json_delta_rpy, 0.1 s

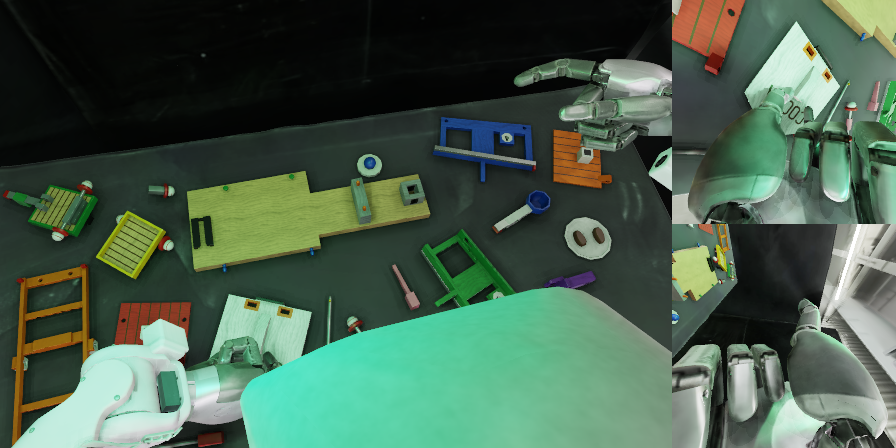R 480 -247 313, -7 99 -13, -83 1 56, 95, tips -61 -42 198, -63 -158 198, -25 -78 97, -5 -81 91, 14 -86 82. L 318 160 39, 68 -28 -68, -38 -92 -1, 32, tips -47 75 196, -47 116 197, -27 76 99, -5 78 94, 13 84 84. Camera 159 60 799, 41 -7 -91, -17 -98 0

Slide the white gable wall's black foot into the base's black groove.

{"left": {"position": {"x": 1.5, "y": -0.2, "z": -0.6}}}
